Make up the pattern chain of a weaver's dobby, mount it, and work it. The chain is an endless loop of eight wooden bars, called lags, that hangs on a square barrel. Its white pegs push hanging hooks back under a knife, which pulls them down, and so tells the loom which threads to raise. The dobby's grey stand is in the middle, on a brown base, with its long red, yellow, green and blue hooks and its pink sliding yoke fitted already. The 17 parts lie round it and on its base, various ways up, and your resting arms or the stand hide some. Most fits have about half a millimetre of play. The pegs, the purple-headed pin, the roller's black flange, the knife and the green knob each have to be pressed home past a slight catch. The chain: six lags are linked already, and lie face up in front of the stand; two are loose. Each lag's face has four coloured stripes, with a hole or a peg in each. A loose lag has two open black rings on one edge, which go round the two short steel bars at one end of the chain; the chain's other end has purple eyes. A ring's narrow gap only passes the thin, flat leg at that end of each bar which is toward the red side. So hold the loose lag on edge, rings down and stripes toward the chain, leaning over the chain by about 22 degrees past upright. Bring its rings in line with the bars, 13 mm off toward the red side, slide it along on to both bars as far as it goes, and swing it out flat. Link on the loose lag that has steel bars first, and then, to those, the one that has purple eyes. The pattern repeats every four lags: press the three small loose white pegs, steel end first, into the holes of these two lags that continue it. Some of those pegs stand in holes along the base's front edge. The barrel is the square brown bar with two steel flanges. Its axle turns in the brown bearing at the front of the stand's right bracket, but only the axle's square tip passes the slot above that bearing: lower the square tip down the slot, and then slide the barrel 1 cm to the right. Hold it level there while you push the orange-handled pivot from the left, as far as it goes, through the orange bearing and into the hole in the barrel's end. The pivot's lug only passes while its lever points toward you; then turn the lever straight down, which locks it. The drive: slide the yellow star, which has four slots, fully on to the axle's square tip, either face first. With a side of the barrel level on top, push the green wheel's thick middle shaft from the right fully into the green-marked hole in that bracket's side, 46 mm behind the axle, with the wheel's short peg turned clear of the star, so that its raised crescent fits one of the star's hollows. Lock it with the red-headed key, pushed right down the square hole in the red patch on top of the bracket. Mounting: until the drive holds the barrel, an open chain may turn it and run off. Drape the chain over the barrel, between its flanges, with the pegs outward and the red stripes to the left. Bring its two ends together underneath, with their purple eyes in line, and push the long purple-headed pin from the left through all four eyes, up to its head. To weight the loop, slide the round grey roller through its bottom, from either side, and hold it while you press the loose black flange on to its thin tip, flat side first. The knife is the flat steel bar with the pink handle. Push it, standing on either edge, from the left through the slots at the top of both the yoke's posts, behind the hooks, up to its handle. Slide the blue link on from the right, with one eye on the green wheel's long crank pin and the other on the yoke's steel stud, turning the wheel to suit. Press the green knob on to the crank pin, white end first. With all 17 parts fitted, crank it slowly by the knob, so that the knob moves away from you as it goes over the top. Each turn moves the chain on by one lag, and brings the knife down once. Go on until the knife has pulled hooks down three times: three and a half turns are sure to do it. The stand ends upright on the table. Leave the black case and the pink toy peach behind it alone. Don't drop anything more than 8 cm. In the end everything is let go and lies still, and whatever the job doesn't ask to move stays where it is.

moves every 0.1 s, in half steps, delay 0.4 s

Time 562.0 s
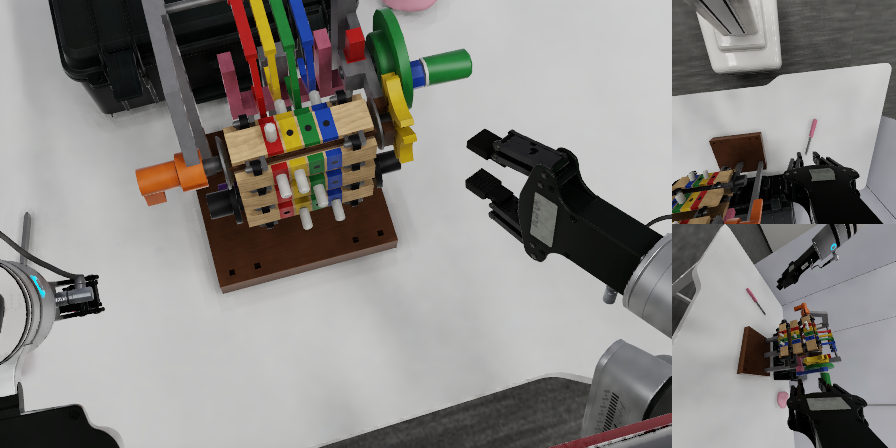C570 R526646321432534565492408539035e627595251 L447660296487596527403494475026e439604233

R508472502491486502500 L494504498498482493500
R508482502494488498500 L496502499499486496500
R506482510491486502500 L496504499500484494500
R504480516486482504500 L492506498498478491500e495496503
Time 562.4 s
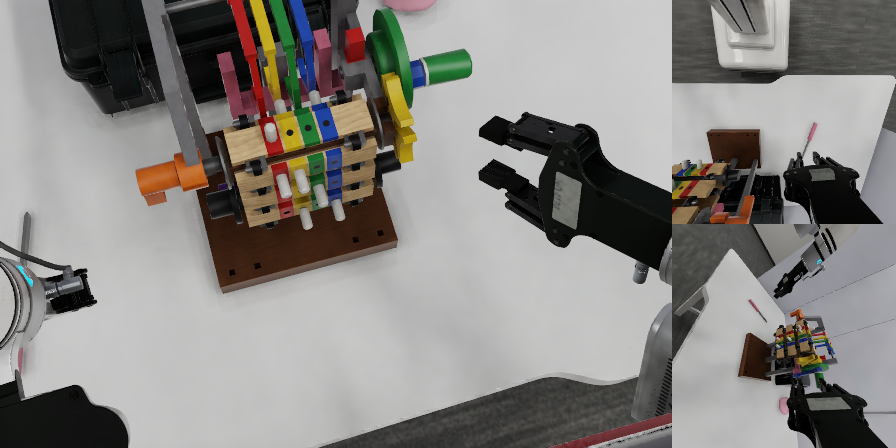C570 R528642321427537557490411545035e633587257 L446660296487596524406497465026e438604233

R508486515484482504500 L491508495496474491500e493494504
R498494514483484510500 L492504500498478493500
R495500524487486509500 L493504502500482494500
R492502527487488509500 L494504498500482494500
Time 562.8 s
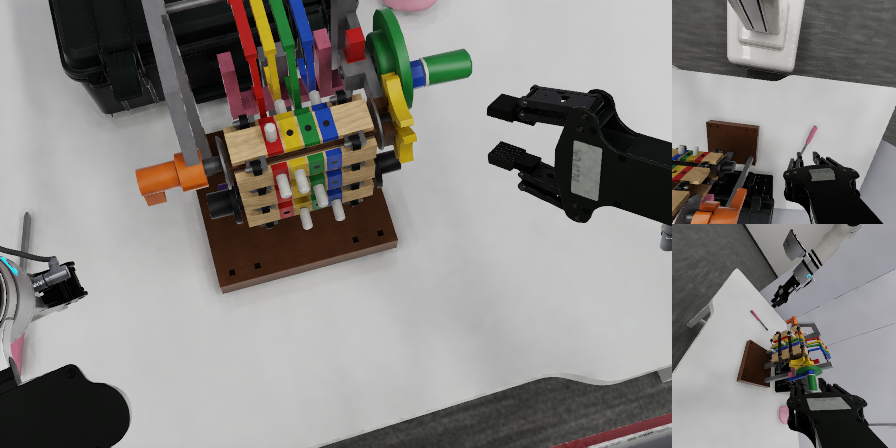C570 R529637323421540547486414549035e635584258 L445661296489597522412500453026e439604234

R490500526490486507500 L494504498498482493500
R492498521494490507500 L497504497499488496500
R490498520494492507500 L498504499499486496500
R492504521492490506500 L496506499498480493500e493496502
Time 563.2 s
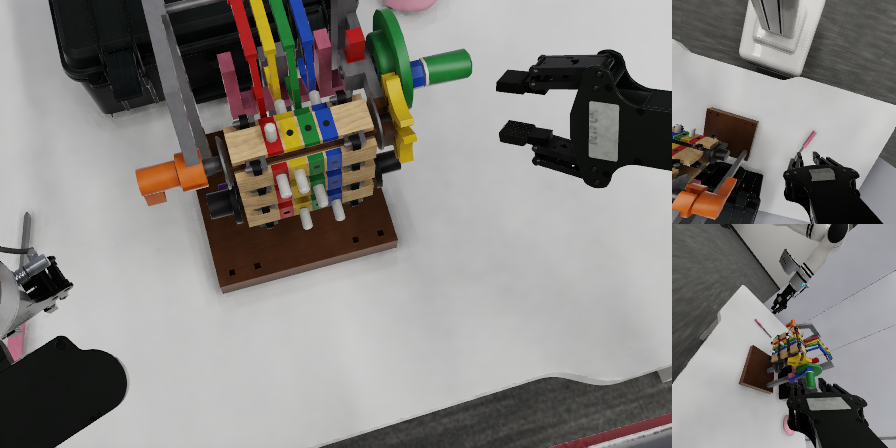C570 R530636327415540534484419556035e632588259 L443662295490598519420504440026e439604235

R492504529492488508500 L492506500498478491500e491494502
R492502523492490506500 L491504502500484494500
R490496512497496503500 L492506500500476494500
R493494502 L490508497500464492500
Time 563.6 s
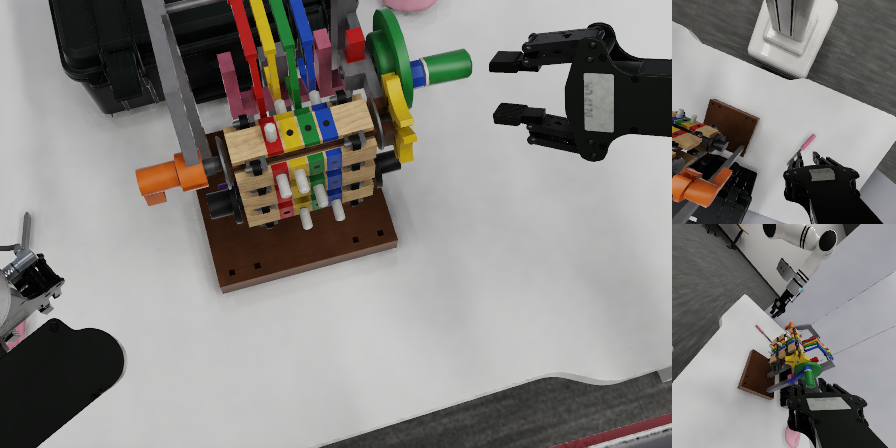C570 R529637331411538525483421559035e628591266 L442663295492598517428506431026e439604235

R498496501 L490512497500460492500
L489514495500460492500
L490514497500460492500e499502496
L490514497500460492500e497500495
